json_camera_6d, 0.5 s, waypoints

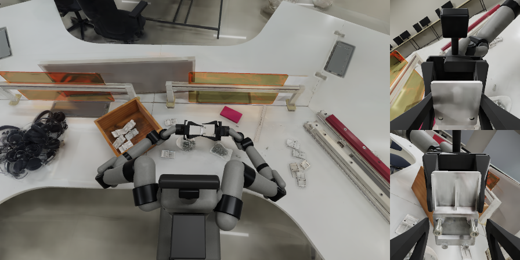R 47 1 1130, -100 -5 -5, 5 -100 -2, 61. L 32 3 1103, 100 5 8, -5 100 2, 44. Camera 1229, 2 -48 -88
{"right": {"position": [0.047, 0.001, 1.130], "rotation": [0.050, 0.022, -0.999, 0.052, -0.998, -0.020], "gripper": 0.061}, "left": {"position": [0.032, 0.003, 1.103], "rotation": [0.078, 0.024, -0.997, -0.051, 0.998, 0.020], "gripper": 0.044}}

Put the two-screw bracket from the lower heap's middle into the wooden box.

{"right": {"position": [0.080, 0.004, 1.140], "rotation": [0.048, 0.018, -0.999, 0.047, -0.999, -0.016], "gripper": 0.062}, "left": {"position": [-0.032, -0.003, 1.109], "rotation": [0.205, -0.056, -0.977, -0.011, 0.998, -0.060], "gripper": 0.000}}
